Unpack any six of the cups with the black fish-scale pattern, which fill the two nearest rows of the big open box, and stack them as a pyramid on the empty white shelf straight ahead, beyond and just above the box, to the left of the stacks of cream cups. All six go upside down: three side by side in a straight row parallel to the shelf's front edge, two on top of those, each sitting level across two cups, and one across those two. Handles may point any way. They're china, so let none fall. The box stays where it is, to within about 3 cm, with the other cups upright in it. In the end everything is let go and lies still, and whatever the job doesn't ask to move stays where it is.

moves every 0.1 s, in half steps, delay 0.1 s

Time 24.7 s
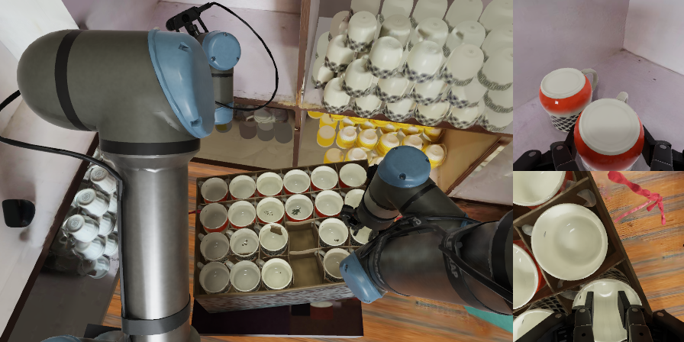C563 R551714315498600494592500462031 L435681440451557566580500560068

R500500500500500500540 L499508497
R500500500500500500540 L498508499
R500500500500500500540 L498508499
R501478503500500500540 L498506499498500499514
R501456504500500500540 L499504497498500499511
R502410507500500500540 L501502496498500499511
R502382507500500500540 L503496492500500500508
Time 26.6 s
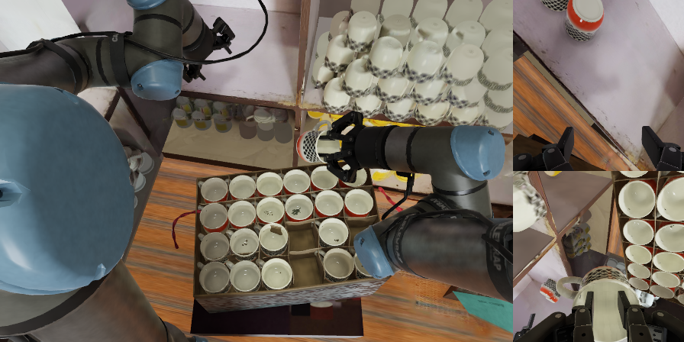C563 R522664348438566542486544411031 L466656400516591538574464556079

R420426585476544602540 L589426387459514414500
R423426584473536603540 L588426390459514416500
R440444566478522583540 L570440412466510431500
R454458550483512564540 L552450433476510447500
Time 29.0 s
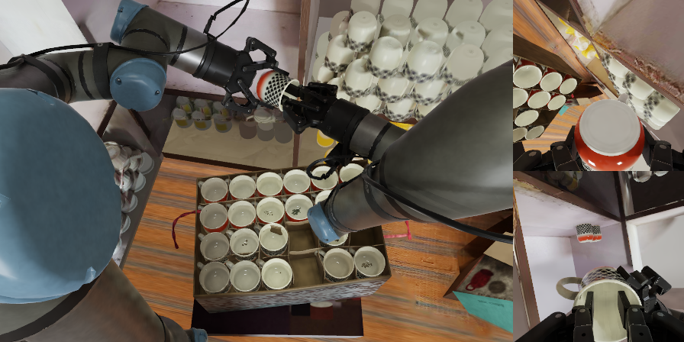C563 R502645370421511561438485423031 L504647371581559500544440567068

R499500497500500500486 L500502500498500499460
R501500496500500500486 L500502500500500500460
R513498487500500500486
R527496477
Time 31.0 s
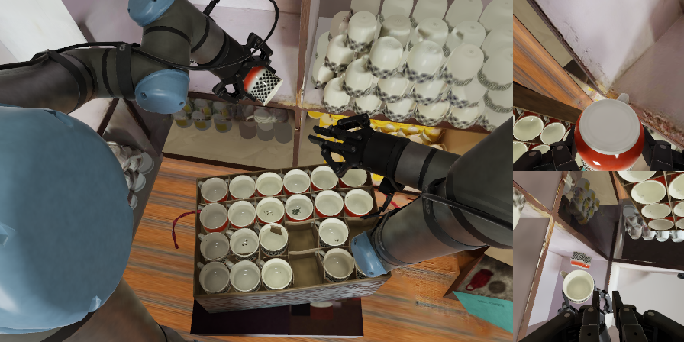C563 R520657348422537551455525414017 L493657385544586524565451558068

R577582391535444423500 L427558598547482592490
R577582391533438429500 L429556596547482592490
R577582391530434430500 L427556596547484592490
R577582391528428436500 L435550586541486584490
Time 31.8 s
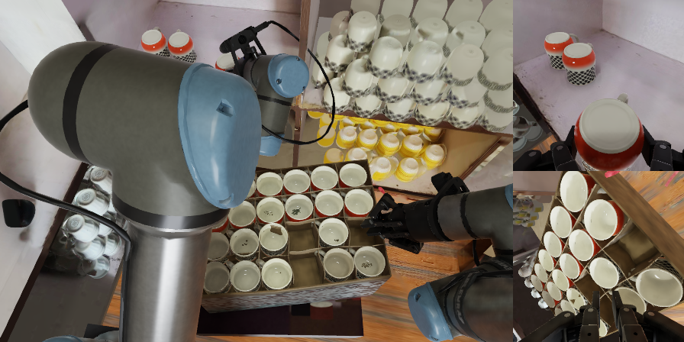C563 R547686310445582518557552437017 L470675414453560565581498559068

R543546441506452475500 L500500506
R520520473504478489500
R508508488502490494500
hold
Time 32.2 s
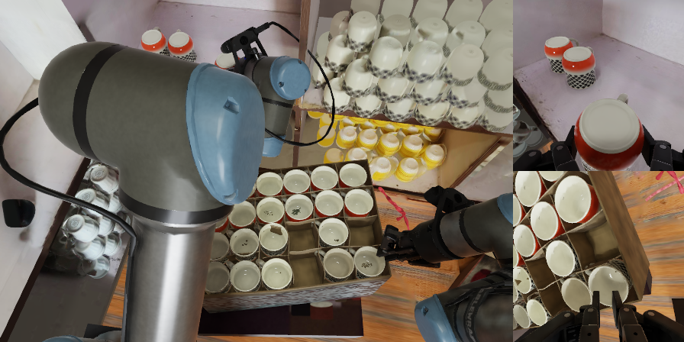C563 R555695298458590505584541464017 L469675416452558566581500559068

hold
hold
hold
R496500501497500490500 L488500517
R492500499494500479500 L476500534
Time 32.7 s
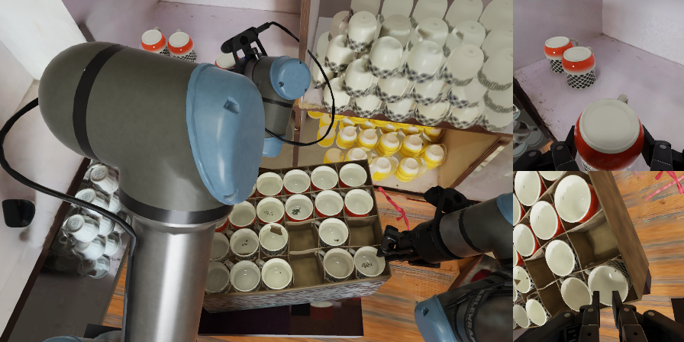C563 R555695298458591505584540464017 L469675416451558566581500559068

R482502498488500456500 L449500569499498502490
R477504499484500442500 L431500593
R475528498485500444500 L428508594
R482554496489500458500 L439518579
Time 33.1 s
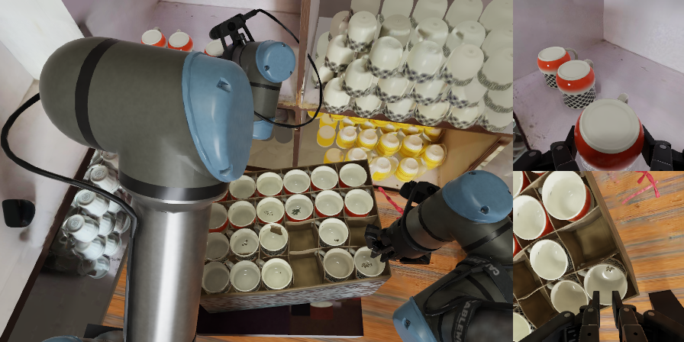C563 R552696298484599498591514462017 L460675428450557565580501560068

R492582493494500479500 L467524546
R496586494497500490500 L483526526
R500572494 L496522505
R500552494 L497516503
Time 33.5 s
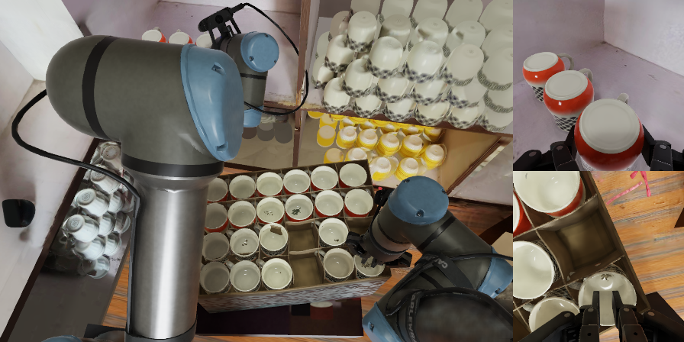C563 R550709297498600494592500461017 L454679436450557565580501560068

R501522498500500500540 L500510500
R501508496500500500540 L500510500
R501498498500500500540 L501508498
R501500498500500500540 L501508498
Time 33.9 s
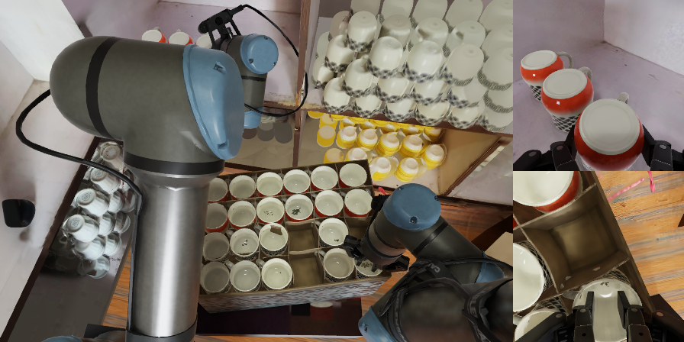C563 R550713297498600494592500461030 L454680437450557566580501560068

R500500500500500500540 L501508498
R500500500500500500540 L501508498
R503500499500500500540 L501508498
R501500498500500500540 L501508498
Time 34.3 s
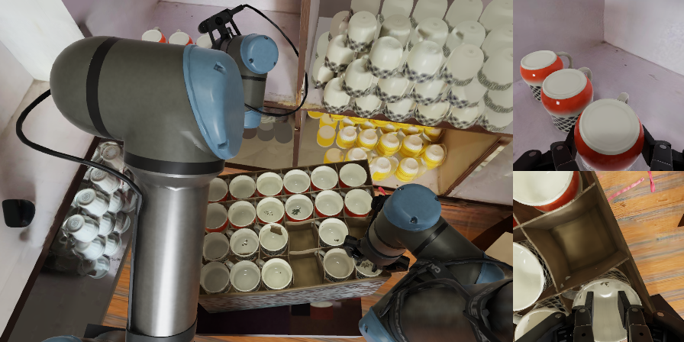C563 R550713297498600494592500461031 L454680437450557566580501560068

R500500500500500500540 L501508498
R499500502500500500540 L501508496
R500500500500500500540 L499508496
R500500500500500500540 L499508496
R500478500500500500540 L501506496497500501514
R501456504500500500540 L501504498497500501511
R502410507500500500540 L502502494497500501511
R501382509500500500540 L504498493500502500509
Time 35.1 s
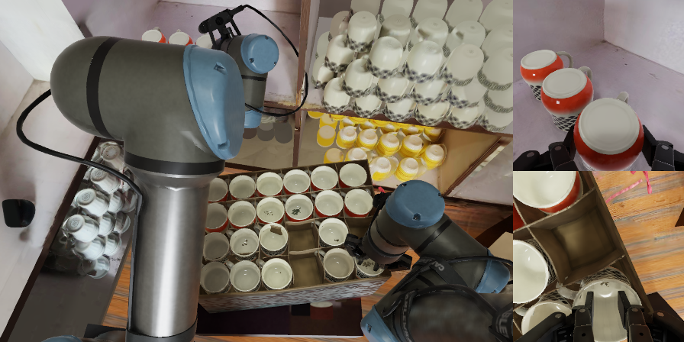C563 R551710297498600494592499461031 L454680437450557565580501560070

R490382522506510506540 L521478469
R480408535510522514540 L538456452
R457430566517552531540 L554438428496500492500
R437430591521572545540 L556434422492502485500
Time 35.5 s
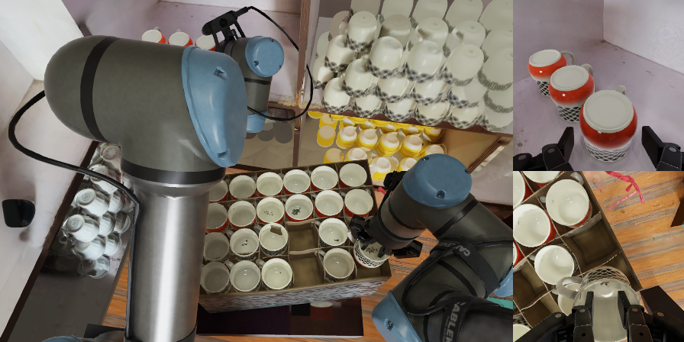C563 R548689301492600498588506453031 L458677431451558565580502559079

R424430612520588560540 L559432408479506457500
R421428615516588565540 L556434403469512437500
R420428617507586572540 L555428394459514416500
R418426616503582577540 L554428390458516412500
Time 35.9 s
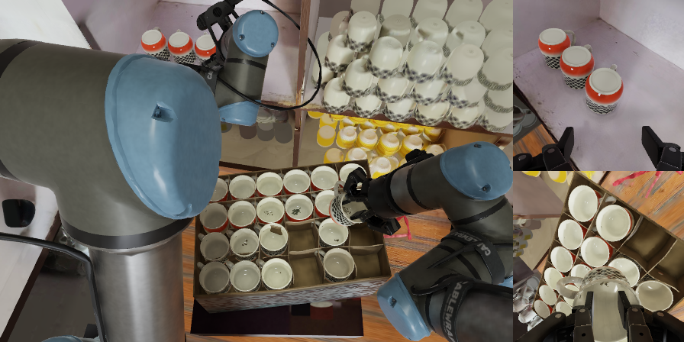C563 R535676321462590522545539420031 L468666415473578557582487556079

R420428617494574585540 L556424386456514407500
R421426615491570588540 L558426386456516407500
R423428615483560594540 L558422386454516406500
R423428613480554597540 L556424386455516409500
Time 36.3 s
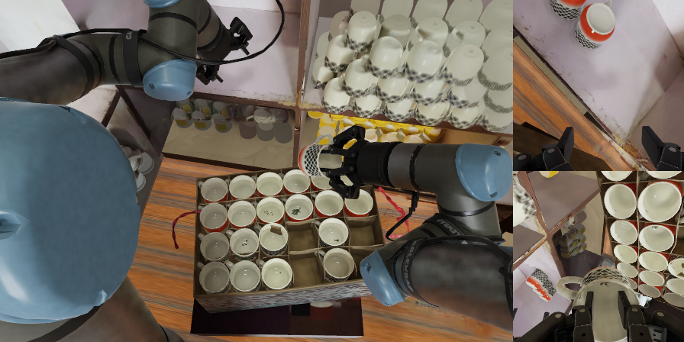C563 R520662342436563545481543412031 L478653394528591532571458557079

R423428613477544600540 L554426392456514413500
R423428613474538601540 L549430398460514419500
R435440592477524585540 L535448429471510442500
R450454574481514569540 L522466455483506463500
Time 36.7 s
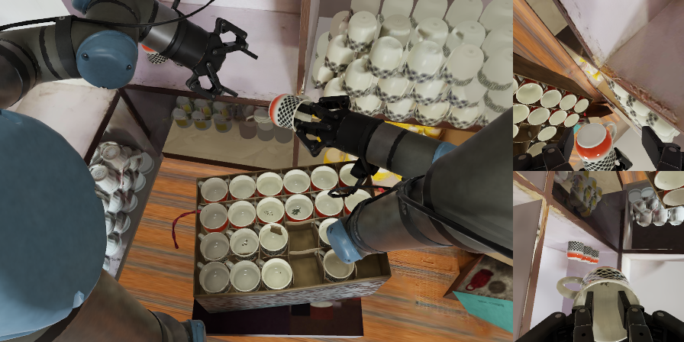C563 R507649363423525558441505419031 L488640375573568505549442565079

R474478538490506537540 L508486482494502485500
R487490519494502517540 L503492492498500493500
R497500501499500502540
R497500501499500502540
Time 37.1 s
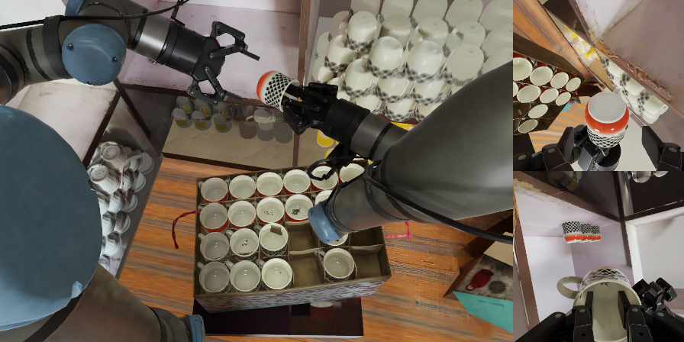C563 R502644370421511560439485423031 L489637371581559500543440567079

R500500500500500500540
R500502500500500500540
R500504500500500500540
R500500500500500500540
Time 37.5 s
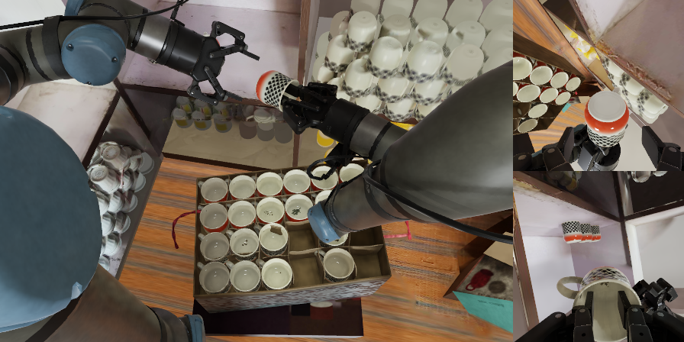C563 R502644370421511560439485423031 L489637371581559501543440567079

R500502500500500500540
R500502500500500500540
R500498500500500500540 L519512500
R500502500500500500540 L538526500
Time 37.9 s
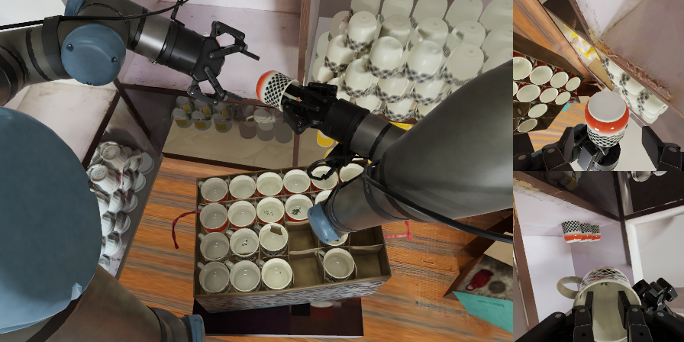C563 R502644370421510560439485423031 L490637371581559501543440568079

R500500500500500500540 L564544498
R500498500500500500540 L575552496
R500500500500500500540 L565544497
R500500500500500500540 L543530498
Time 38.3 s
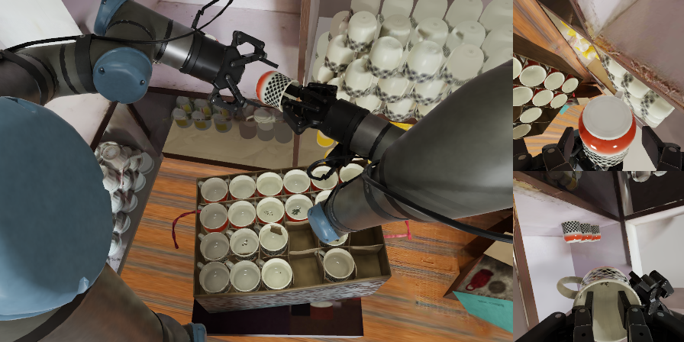C563 R502645370421511560439485423031 L500644371581559501543440567079

R500498500500500500540 L517514499500502500460
R500502500500500500540 L507506498500502500460
R500502500500500500540 L500502500500502500460
R500498500500500500540 L500500500500500500460
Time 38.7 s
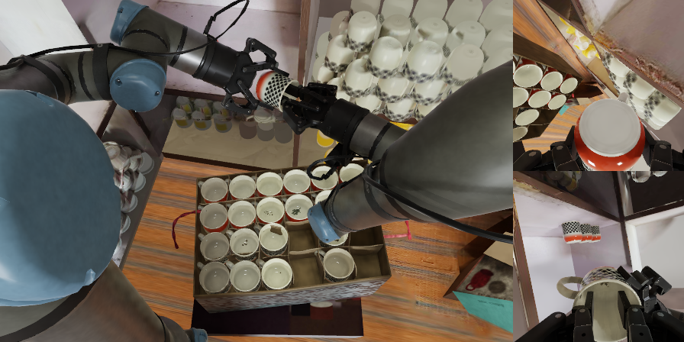C563 R502645370421511560439485423031 L504647371581559500543440567068

R500498500500500500486 L499502502499500502460
R503500499500500500486 L499502502499500502460
R515498488500500500486
R527496477
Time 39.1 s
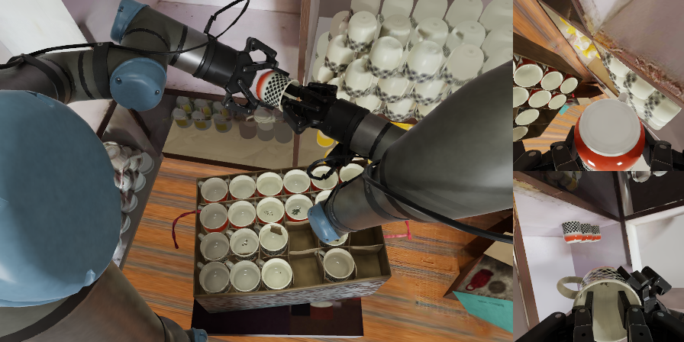C563 R502644370421511561439485423031 L504647371581559500544441567068

R543494468
R546492465500500500494
R531494477
R512496489
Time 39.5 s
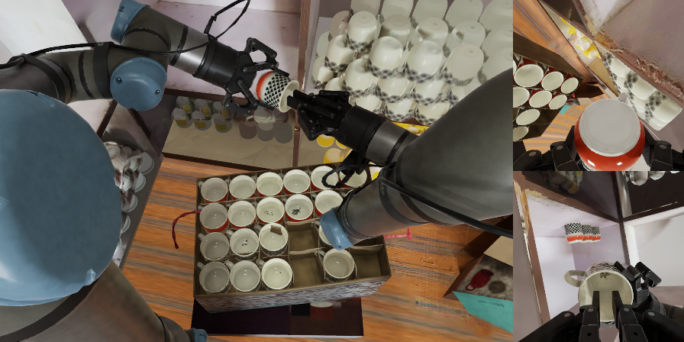C563 R508644365421511560439485423017 L504647371580560500544441567068

hold
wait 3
R506512489504498489500 L484504509507500511490
R511522480510494478500 L466506518514500520490
R524550453521482450500 L424514544531498544490
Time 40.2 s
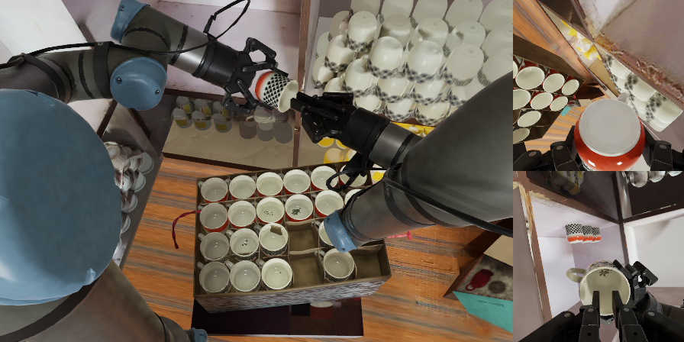C563 R510644363421513560439488422017 L502647372578562501546441566068

R534568438530474430500 L395518561545498562490
R544584420537464415500 L371522576556496576490
R545586418537458415500 L367522575558496579490
R546588414536448419500 L364522576557496581490
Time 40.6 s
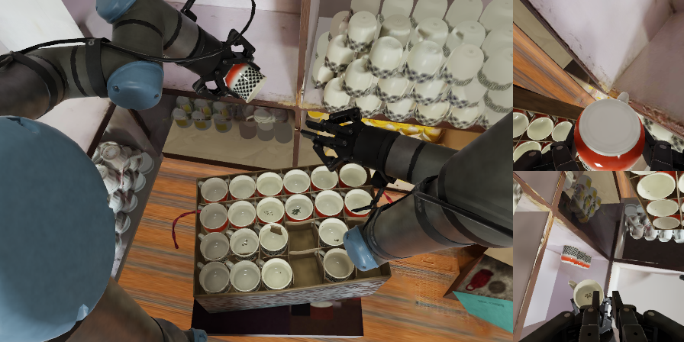C563 R516657352422537551456526414017 L483651383549584523567446551068

R546590414535442421500 L364522576556498583490
R546590414534434425500 L364522576557498581490
R545590416531430428500 L365524574557498581490
R546588414527424433500 L372522571555498576490
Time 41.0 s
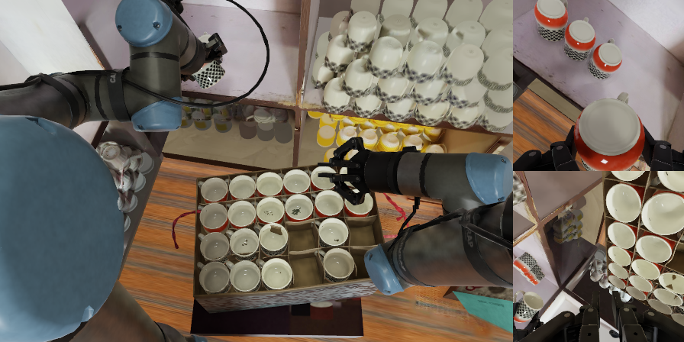C563 R524673336431564534510555417017 L458654398504583556588471536068

R546588414524420436500 L383522564550498572490
R545584418519420445500 L422516543534498550490
R543580422515420450500 L454512524519498530490
R532560443507440467500 L487504508505500510490
